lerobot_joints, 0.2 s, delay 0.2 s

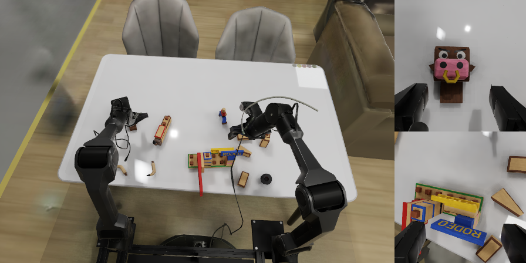R joints 15 97 -88 20 69 2, 344 -121 186, 11 37 -92, 23 -91 -34, 71. L joints 4 116 -78 11 31 -26, 461 346 67, 47 14 -87, 31 -95 2, 58. Camera -101 13 960, 51 4 -86, 7 -100 0
{"right_j1.pos": 15.1, "right_j2.pos": 97.3, "right_j3.pos": -87.8, "right_j4.pos": 20.0, "right_j5.pos": 68.8, "right_j6.pos": 2.2, "right_grip.pos": 74, "left_j1.pos": 4.2, "left_j2.pos": 115.7, "left_j3.pos": -77.6, "left_j4.pos": 10.9, "left_j5.pos": 30.6, "left_j6.pos": -26.4, "left_grip.pos": 61}

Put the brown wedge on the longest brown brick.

{"right_j1.pos": 16.1, "right_j2.pos": 102.5, "right_j3.pos": -89.2, "right_j4.pos": 11.7, "right_j5.pos": 66.8, "right_j6.pos": 23.1, "right_grip.pos": 92, "left_j1.pos": 4.9, "left_j2.pos": 115.0, "left_j3.pos": -78.1, "left_j4.pos": 11.9, "left_j5.pos": 32.0, "left_j6.pos": -27.1, "left_grip.pos": 62}
